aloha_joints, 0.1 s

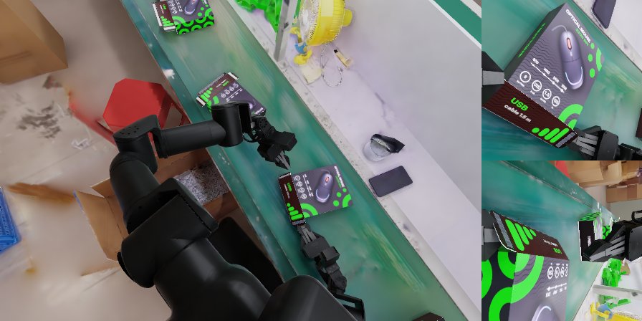R joints 13 -20 28 -97 3 -4 40, 279 37 27, 28 91 -32, 96 -29 0, 0. L joints -2 57 -19 -107 14 16 -59, 371 220 94, 11 -71 -70, -99 -16 0, 0. Camera 93 144 920, 20 22 -95, 74 -67 0
[-0.028, 0.999, -0.331, -1.863, 0.250, 0.280, -1.032, 0.00, 0.233, -0.346, 0.487, -1.696, 0.054, -0.071, 0.701, 0.00]

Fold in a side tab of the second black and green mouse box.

[-0.028, 0.999, -0.331, -1.863, 0.250, 0.280, -1.032, 0.00, 0.248, -0.351, 0.494, -1.750, 0.055, -0.034, 0.695, 0.00]
